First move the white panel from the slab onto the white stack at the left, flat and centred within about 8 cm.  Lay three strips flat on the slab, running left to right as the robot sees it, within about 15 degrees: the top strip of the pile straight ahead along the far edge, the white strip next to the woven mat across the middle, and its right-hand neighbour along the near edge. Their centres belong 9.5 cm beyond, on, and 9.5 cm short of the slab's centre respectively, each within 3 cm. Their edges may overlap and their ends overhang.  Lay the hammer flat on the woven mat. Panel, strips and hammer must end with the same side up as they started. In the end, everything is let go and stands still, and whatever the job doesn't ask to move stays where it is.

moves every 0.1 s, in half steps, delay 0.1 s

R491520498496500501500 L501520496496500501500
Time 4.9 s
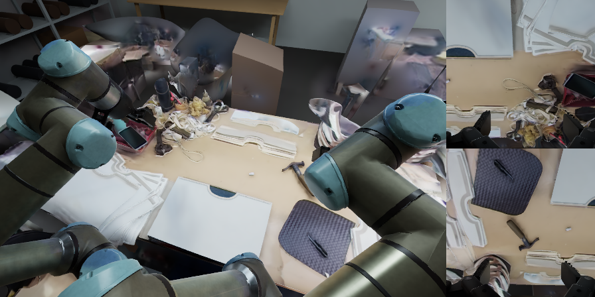C546 R577616345514588546404501527087 L434616389512588545405497531087

R482542497492500502500 L502542493492500502500
R461588495485502504487 L504588484487498504487
R448616492481504506487 L506618479481498506487
R435642490477504507478 L509644472476498505478
R435646490475504507490 L508648471474498505490
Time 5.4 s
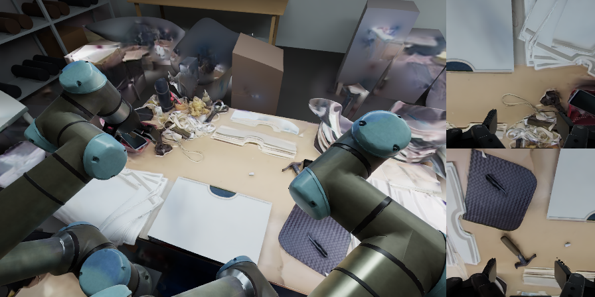C546 R568636344511593535404501529074 L435636385509593535405497530074

R433650491476504509481 L508654471474498505481
R435650490474504510490 L508654471475498507489
R435650490476504509482 L508656471474498505481
R435650490473504508490 L508654471473498506489
R433650491476504509482 L506654471473498506481
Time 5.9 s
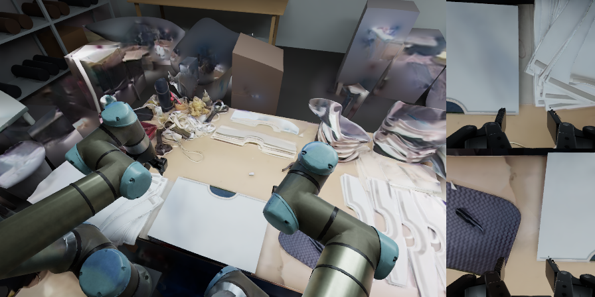C546 R552671342505599516405500532045 L437672378504599515404499529045

R434650488476504509490 L507652473475498507490
R445644491479502508486 L506642477481498506487
R458636491483502505494 L505630482484498503495
R478604496490502503494 L504598491492500500495
R489578497 L501574496
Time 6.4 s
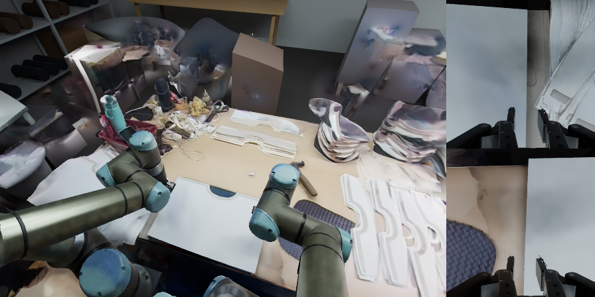C546 R541703340500600500406500534030 L438703374500600500404500528030

R498538501 L500536500
R498516499 L499514498
hold
hold
hold
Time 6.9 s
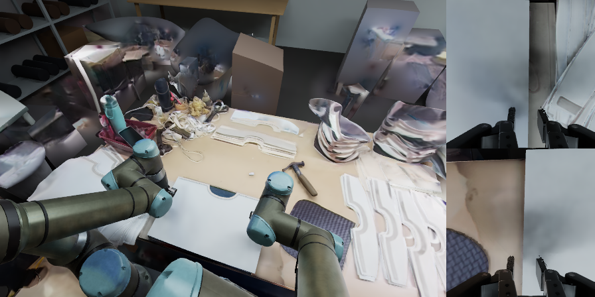C546 R540708340500600500406500534030 L438708373500600500404500528030

hold
R500502500 L502502499
R498502499 L501502498
R495502497 L501504498
R494502495 L501502496
R497502497 L501502498
R499504498 L501504498
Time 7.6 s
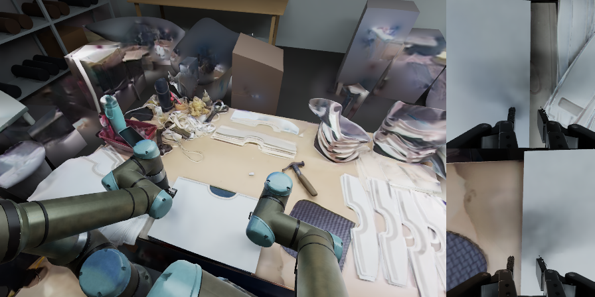C546 R540708339500600500406500534030 L438708373500600500404500528030

R500506500 L499506498
R500506500 L500506500
R500506500 L500506500
R500506500 L500506500
R500508500 L500506500
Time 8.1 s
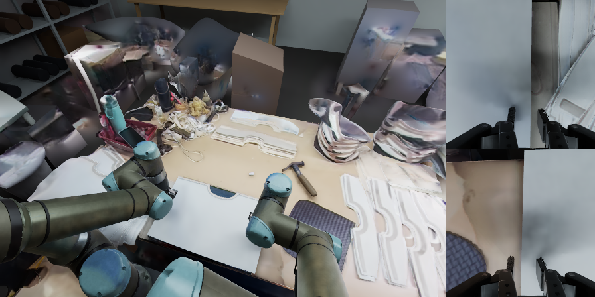C546 R540709339500600500406500534030 L438709373500600500404500528030

R500506500 L500506500
R499506498 L500506500
R499506498 L500506500
R499508498 L500506500
R500506500 L500506500
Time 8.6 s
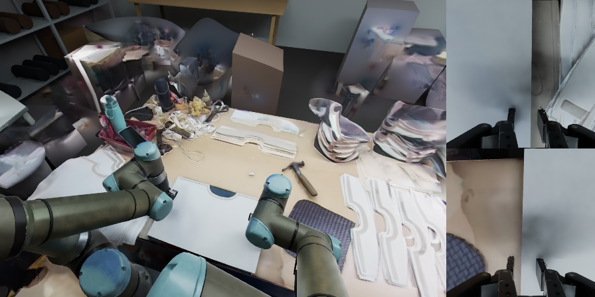C546 R539710339500600500406500534030 L438710373500600500404500528030

R500506500 L499506498
R500500500 L500500500
hold
hold
hold
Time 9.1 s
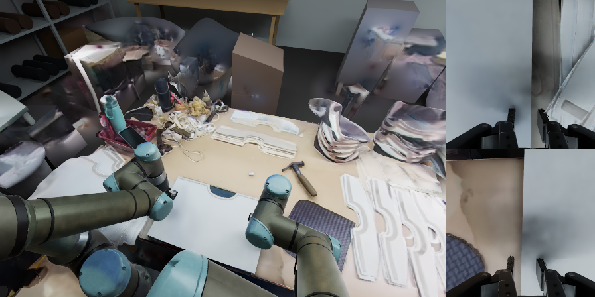C546 R539711339500600500406500534030 L438711373500600500404500528030

R500496500500500500470 L500496500500500500470
R500492500500500500470 L500494500500500500470
R500494500500500500472 L500494500500500500471
R501496502500500500489 L501496502500500500486
R502498501500500500491 L498498501500500500491
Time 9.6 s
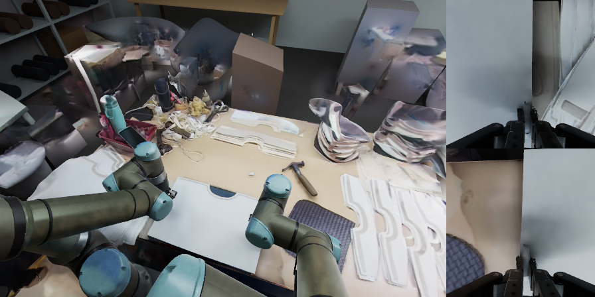C546 R539710339500600500406500534009 L438710373500600500404500528009

R502498501500500500491 L498498501500500500491
R502500501500500500491 L498500501500500500491
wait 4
R499478502 L498478501
R495456504 L498458501
R481408508 L501410502
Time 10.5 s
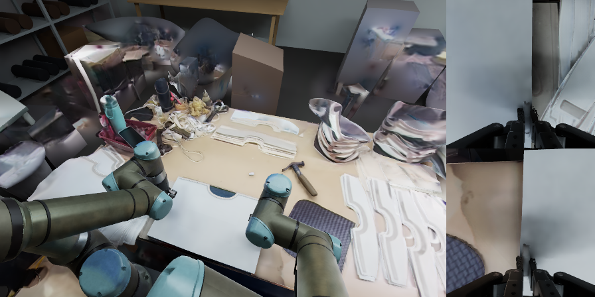C546 R539707339500600500406500534009 L438706373500600500404500528009

R470378511 L504378501
R457364517 L485364506
R453376516 L462376511
R424412524 L421414523
R399442532 L397442532
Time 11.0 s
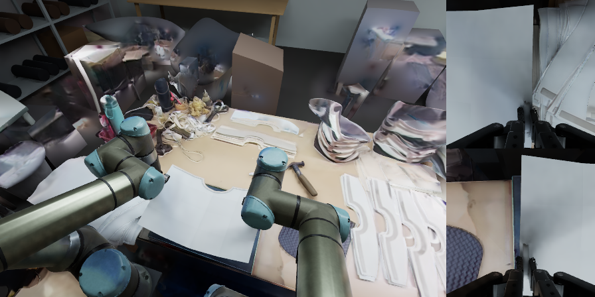C546 R528680342500600500406500534009 L432680374500600500404500528009

R366478541 L368476541
R357490544 L357488544
R347500547 L347500547
R349500546 L347500547
R347500547 L347500547
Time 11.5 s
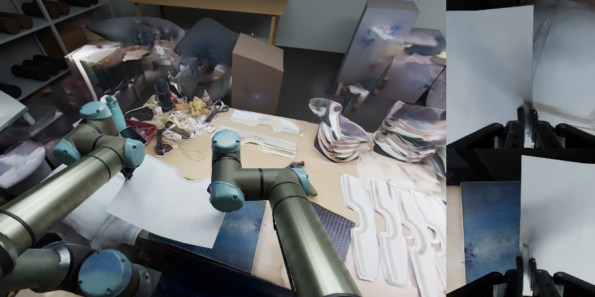C546 R496677352500600500406500534009 L399677384500600500404500528009

R347500547 L349498546
R347502547 L347500547
R349502546 L347500547
R349502546 L347500547
R347500547 L347500547
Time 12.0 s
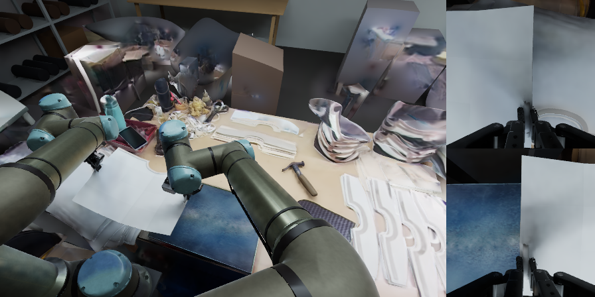C546 R464677362500600500406500534009 L368677394500600500404500528009

R346502545 L347500547
R346502545 L347500547
R348502544 L349500546
R351502546499502498491 L350502544
R377522536 L377518536
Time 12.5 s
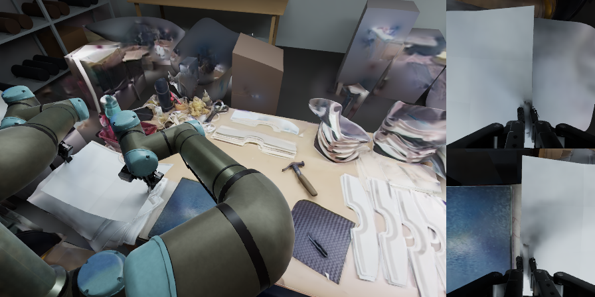C546 R425677373500600500406500534009 L329677406500600500404500528009

R404540528 L402534529
R448576515 L440564517
R472596510 L460582512
R501604502 L477588507
R508596498 L479582506
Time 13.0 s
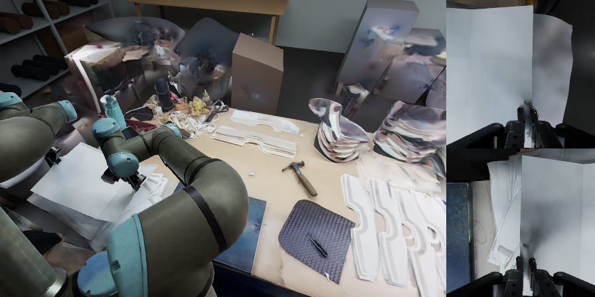C546 R412694377501600500406500535009 L314691410500600500404500528009

R510574497 L487562504
R506558498 L494550502
R504530499 L498524501
R504516499 L498512501
R502504499
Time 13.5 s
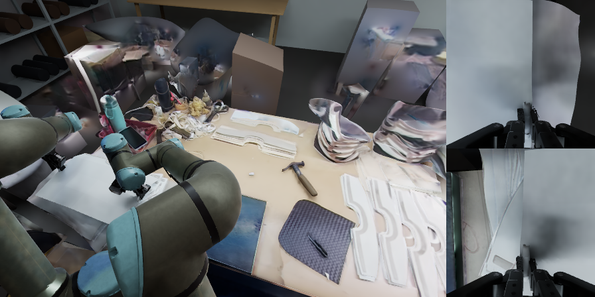C546 R413704377500600500406500535009 L313701411500600500404501528009

R502504499
R502504499
R502504499
R502504499
R502504499
R502498501500500500516 L498496499500500500515
R502494501500500500516 L498492499500500500515
R502474501500500500519 L498472499500500500519
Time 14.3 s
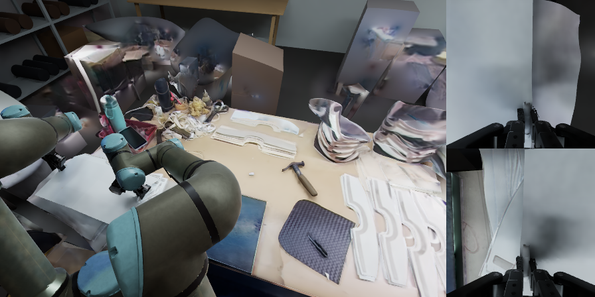C546 R413704377500600500406500535019 L313700410501600499404501528017

R501456502500500500508 L498454501502500499510
R506432507 L504428501
R513424509 L513416502
R546434522 L550424506
R572452533502498499500 L582442509
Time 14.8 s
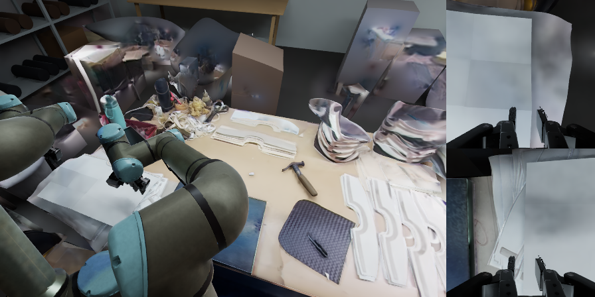C546 R416691378501600500406501535027 L316686411501600500404501528027

R608478548 L625468514
R623492551500496500500 L644480514
R638504560 L657490517
R641506561500496500500 L654488515
R643506560500496500500 L655488517
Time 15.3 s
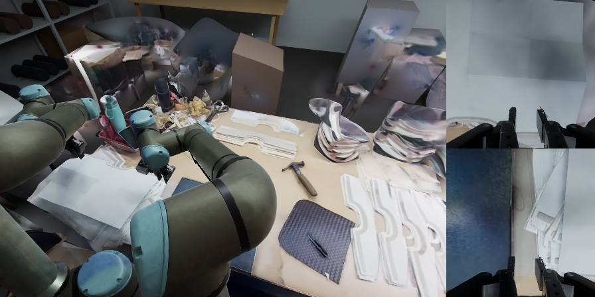C546 R444689390501600500406501533027 L348681414501600500404501528027

R643506560 L657488517
R643506560500496500500 L658490519
R643508562 L656492521
R643508562500496500500 L653496530
R643508562500496500500 L652498537500502500500
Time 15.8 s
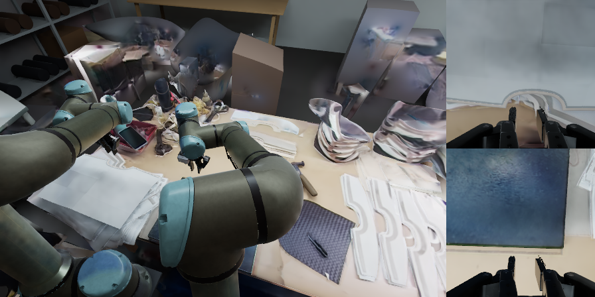C546 R477691404501600500405501530027 L384679419501600500404501528027

R643508560 L649502548
R643508562501496502500 L647506555500504500500
R643508562501496502500 L641512567500504500500
R643510562500496500500 L636516575500506500500
R643510562500496500500 L631522585500506500500
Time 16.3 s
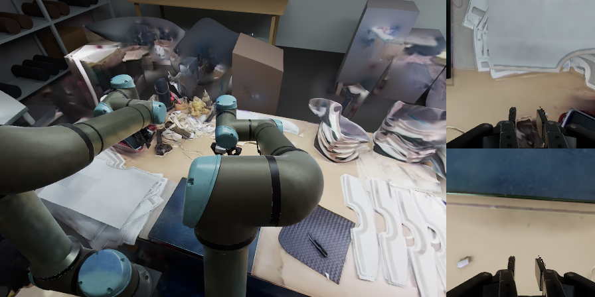C546 R510693418500600500404500527027 L417681432501600500405501531027

R645510562 L626524590501508502500
R643510562500496500500 L620526598501508502500
R643510562 L617528601500508500500
R643510562500496500500 L617530601500506500500
R645510562500496500500 L617532601500508500500
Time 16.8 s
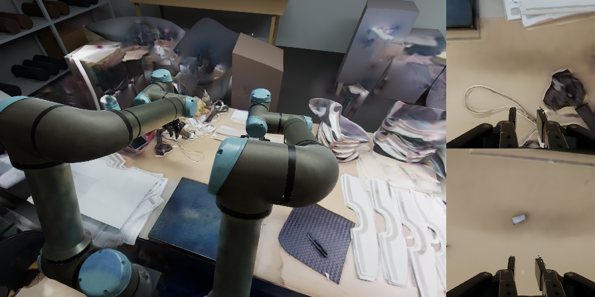C546 R543695432500600500403500524027 L445687454500600500407500537027

R643510560 L617530601500508500500
R643510560500496500500 L615532602500508500500
R645510560 L617532601500508500500
R643512560500494500500 L617532599498508501500
R638516558 L614534598498508501500
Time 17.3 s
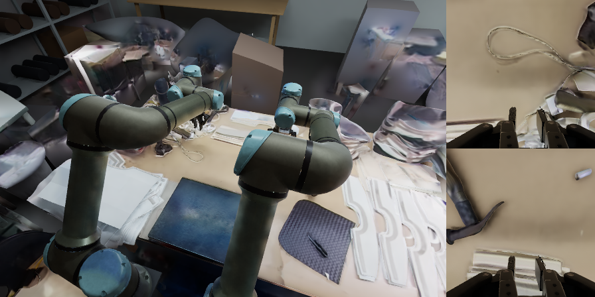C546 R576697446500600500402500521027 L472693478500600500410500543027

R631520556 L611538595500506500500
R602540543500498500500 L586558573
R578560531 L562574555500504500500
R540568515 L531576526
R521562508 L515566514
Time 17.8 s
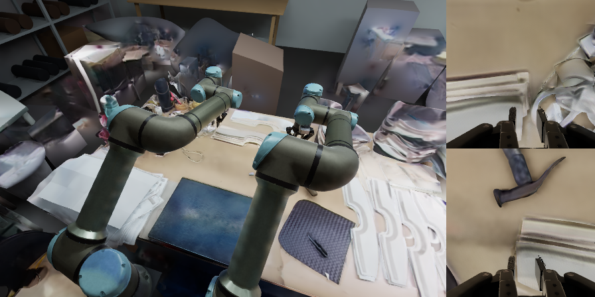C546 R598706455501600500402500519027 L491706494500600500411500546027

R504536501 L502538501
R502520499 L500518500
R502504499
hold
hold
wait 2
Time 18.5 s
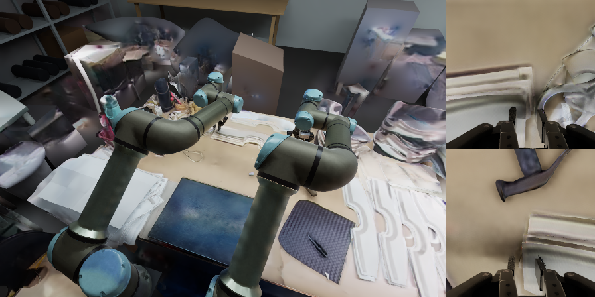C546 R598711456501600500402500519027 L491711494500600500411500546027

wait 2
L502502499
R498502501 L504502499
R498502499499500502500 L506502498
R496502499 L506502498
R496502499 L506502498
L506502498
R498502501 L504502499
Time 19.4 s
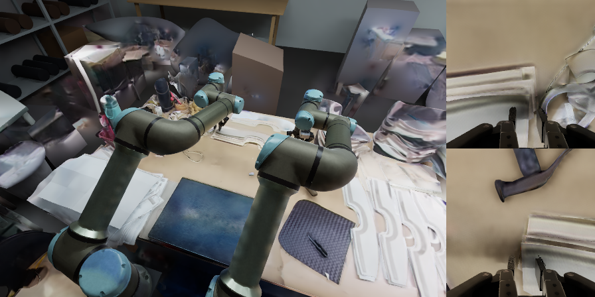C546 R598711456499600500402499519027 L492711494500600500411500546027

R498504501 L502504499
R498506501 L499506498
R498506501 L500506500
R498506499 L500504500
R499506498 L501502502
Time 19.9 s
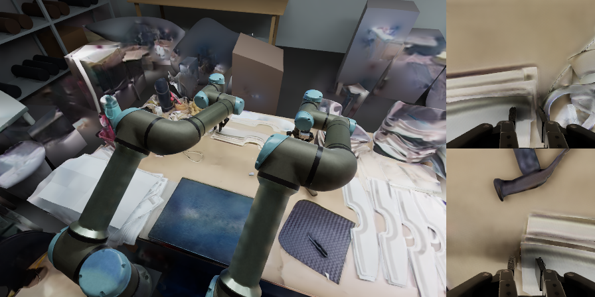C546 R597712456499600500402499519027 L492712493500600500411500546027

R499508498 L500504500
R500506500 L500506500
R499506498 L500504500
R499504498 L500504500
R500506500 L500504500
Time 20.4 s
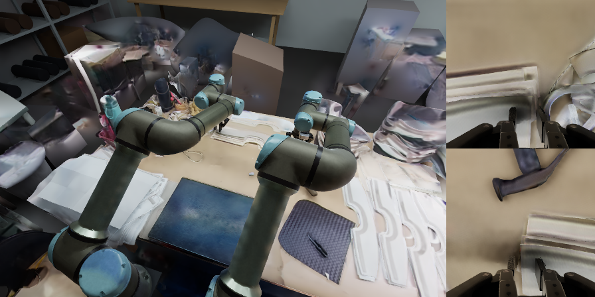C546 R597713456499600500402499519027 L492713493500600500411500546027

hold
hold
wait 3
L500504500
R500502500 L500506500
L498506501
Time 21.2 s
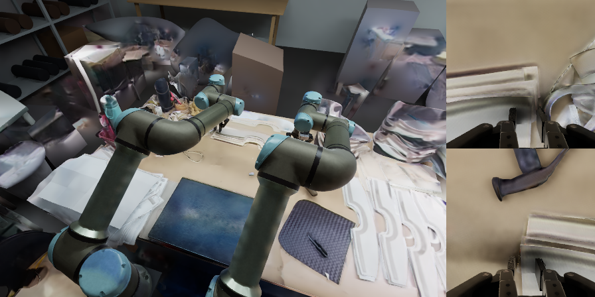C546 R597713456499600500402499519027 L492714493500600500411500546027

R499504498499498498500 L498504501
R499504498 L498504499
R498506499 L499506498
R500500500 L500500500
L500500500
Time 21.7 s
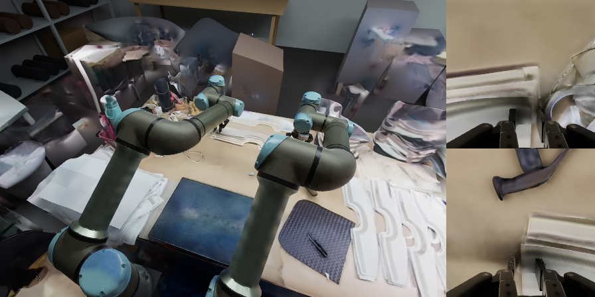C546 R597714456500600500402500518027 L492715493500600500411500546027

hold
hold
R500498500500500500472 L500498500500500500472
R500494500500500500472 L500494500500500500472
R500494500500500500474 L500496500500500500473
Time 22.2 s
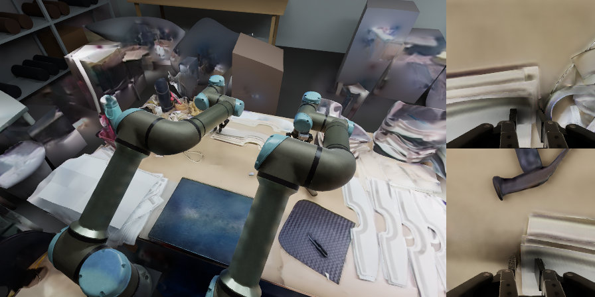C546 R597714456500600500402500518009 L493714493500600500411500546011

R500496500500500500491 L498496501500500500488
R500496500502500499491 L500496500500500500491
R500496500502500499491 L500496500500500500491
L500496500500500500491
L501496502
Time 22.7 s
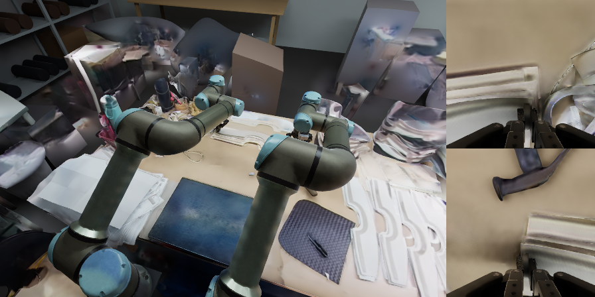C546 R597713456500600500402500518009 L492714493500600500411500546009

hold
hold
hold
R498480499 L499480496
R494460495498500501491 L500458492
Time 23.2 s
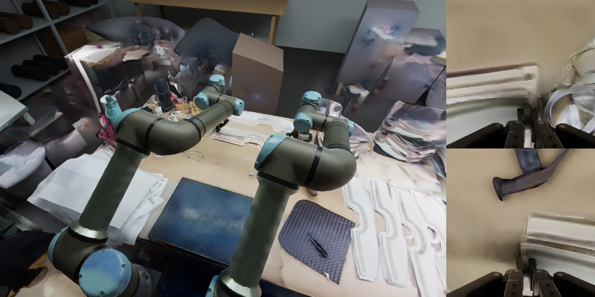C546 R597713456500600500402500518009 L492714493500600500411500546009

R486418487 L499412482
R480388481 L497384474
R471390456 L482384451
R464412435 L468406432
R447452399 L449444398
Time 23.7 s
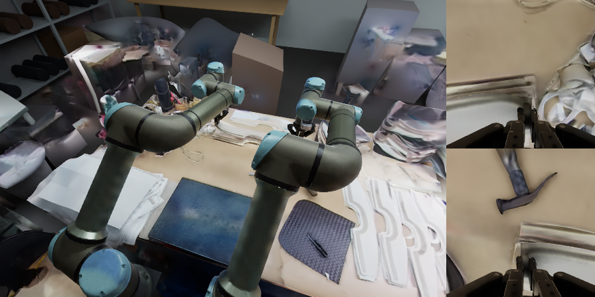C546 R592692448500600499402500518009 L489692485500600500411500546009

R438472381 L440468380
R429492364 L431490364
R429496363 L429492363
R426500361 L428496361
R428500361 L428496361
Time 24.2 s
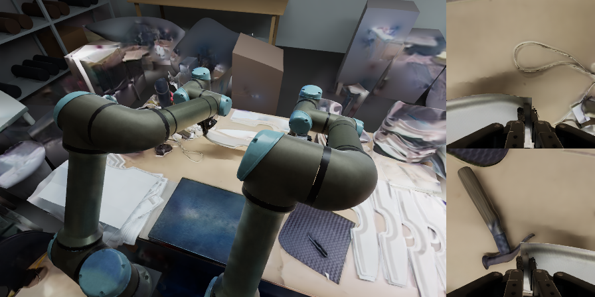C546 R577688418500600499402500518009 L474689454500600500411500546009

R428500361 L431496362
R428500361 L430496360
R428500361 L430496360
R428500361 L430498360
R428500361 L428498361
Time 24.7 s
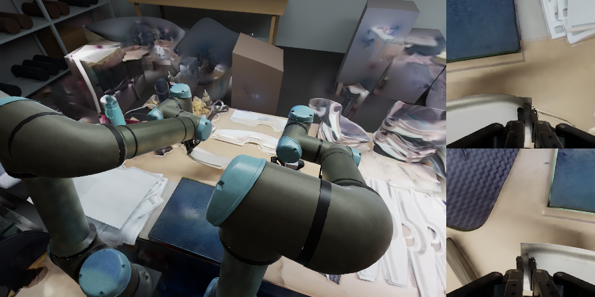C546 R560688386500600500402500518009 L457689422500600500411500546009

R428500361 L427498359
R437510377 L437506377
R443520392500498500491 L446518393502498499491
R463550430 L465548431
R477572457 L479570458
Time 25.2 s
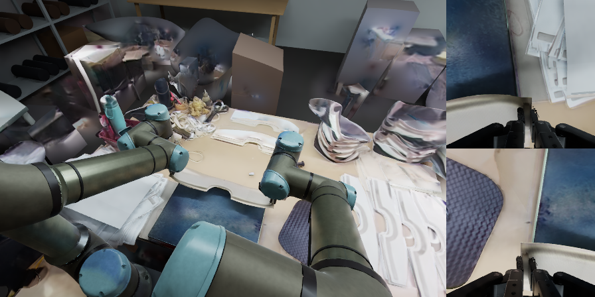C546 R547691359500600500402500517009 L443692395500600501411500545009

R494586481 L489582484
R502584487 L488580493
R506568492 L490564501
R503554495 L494552502
R499528498 L498526501
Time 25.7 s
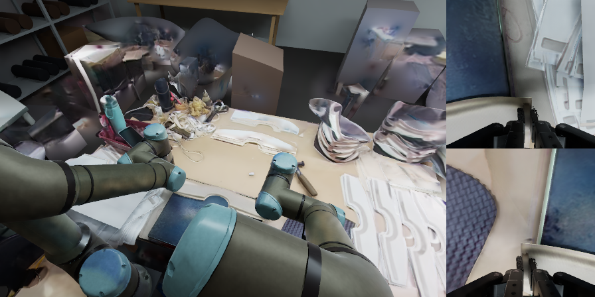C546 R547708357500600500402500517009 L442709393500600501411500545009

R499514498 L498512501
L498500499
hold
hold
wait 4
R501494502500500500515 L501496502500500500516
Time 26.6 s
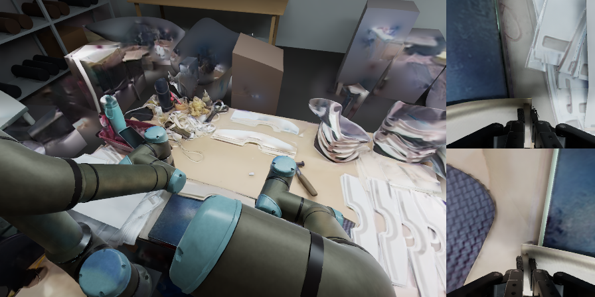C546 R546709356500600500402500517009 L441710393500600501411500545009

R501488504500500500515 L501494502502500499516
R502470506500500500519 L502474501502500499519
R501456504502500499509 L502456501502500499510
R504432501502502499500 L501416502
R510418497502506499500 L497388503
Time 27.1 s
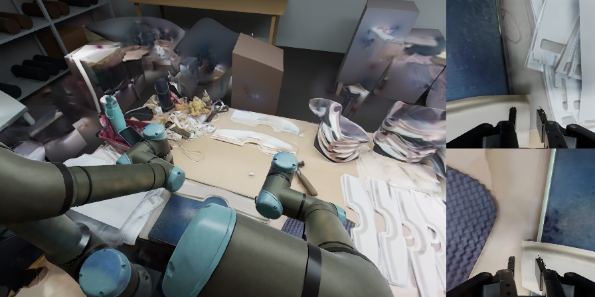C546 R547703356500600499402500518028 L441703393500600501411499545027

R537426483502522499500 L468372513
R559448466502536499500 L440378522
R596480443500556500500 L401394533
R614498427500566500500 L384406538
R628508419500574500500 L371420542
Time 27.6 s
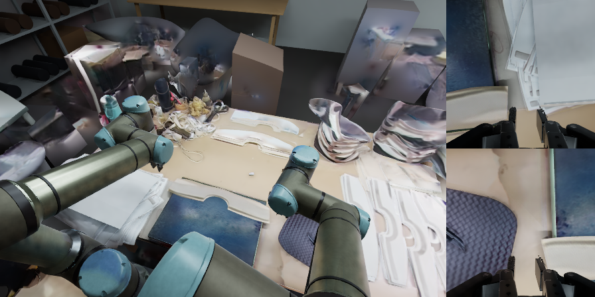C546 R562693347500600499412500548028 L425677398500600501411499545027

R628508419500576500500 L371422542
R628508419500576500500 L369426543
R628510419500576500500 L369424543
R628508419501574498500 L369424543
R630510418499576498500 L369424543
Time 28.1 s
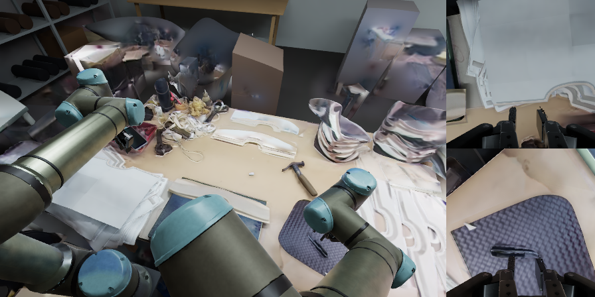C546 R592695328499600500455500590028 L395659407500600501411499545027

R630508418499576498500 L372428541
R633508420500576500500 L378432540
R620516427502568499500 L409448531
R610526435502562499500 L436462523
R578552454500544500500 L472484512
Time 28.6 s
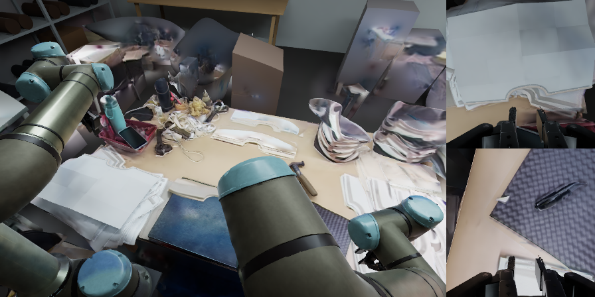C546 R620699310499600500511500599028 L370645415500600501411499545027

R557572467500532500500 L487492506
R525574486500514500500 L501500502
R510562493499506498500
R501532502
R500514500
